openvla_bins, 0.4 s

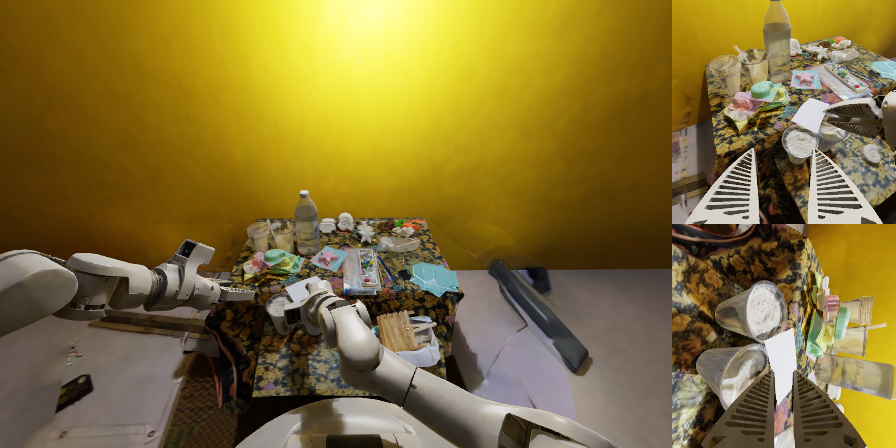R -78 207 820, -27 7 96, -20 -98 1, 23. L -253 170 703, 31 25 92, 90 23 -37, 71. Base. Camera 656, -1 -84 -54

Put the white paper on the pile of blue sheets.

130 140 140 130 132 128 50 128 128 128 128 128 128 154 128 128 128
